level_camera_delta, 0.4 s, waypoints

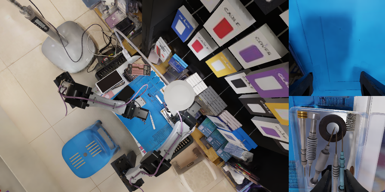R 189 1128 -53, -6 100 7, 76 0 65, 14. L -84 1161 -16, -4 100 1, 59 3 -81, 55. Camera 1195, 0 100 5, 100 0 0

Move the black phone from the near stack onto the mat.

R500500500500500500499 L455492570499480497528
